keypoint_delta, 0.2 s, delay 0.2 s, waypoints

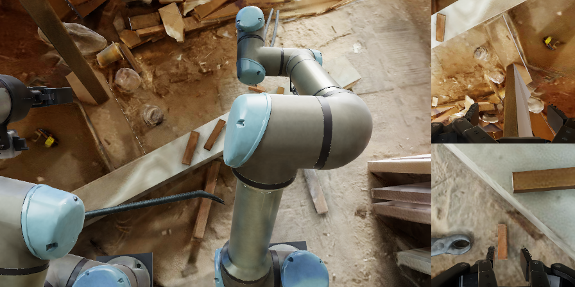R 179 972 579, 21 98 0, -33 7 -94, 35. L -316 555 284, -4 87 49, -100 0 -8, 87. Camera 1067, 4 95 32, 100 -4 0

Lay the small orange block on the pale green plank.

R503508507501500504500501495
